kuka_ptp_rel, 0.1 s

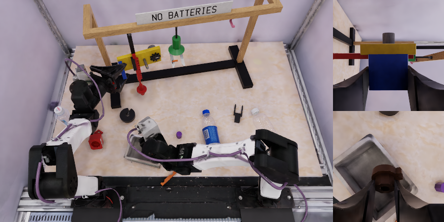R joints 77 100 61 0 34 22, 179 111 108, 68 50 -54, 61 -79 3, 26. L joints 1 78 37 41 27 -90, 404 205 265, 90 -43 0, 1 0 100, 50. Camera -157 16 960, 49 4 -87, 1 -100 -4

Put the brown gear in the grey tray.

R: PTP_REL {A1 0.15, A2 0.62, A3 -0.71, A4 0.98, A5 -0.02, A6 0.21}
R: GRIP(0.0)
L: GRIP(7.6)
